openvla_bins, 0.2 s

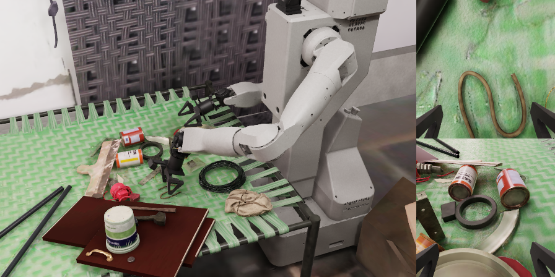R -111 -86 2226, -87 48 -4, -34 -54 77, 89. L -162 190 1990, -31 87 39, -28 -48 83, 88. Camera 1314, 0 -83 -56

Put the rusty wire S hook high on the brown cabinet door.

128 128 128 128 128 128 253 127 131 131 128 128 128 254
